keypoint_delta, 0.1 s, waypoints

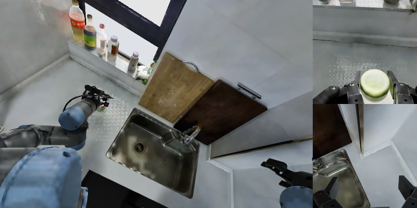R 654 378 32, 33 89 31, 70 0 -72, 88. L -77 681 435, 19 58 80, 97 0 -23, 41. Camera 695, 31 79 53, 93 -37 0

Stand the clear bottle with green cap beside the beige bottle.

R500500500500500500500500500 L502473509460501508539501489
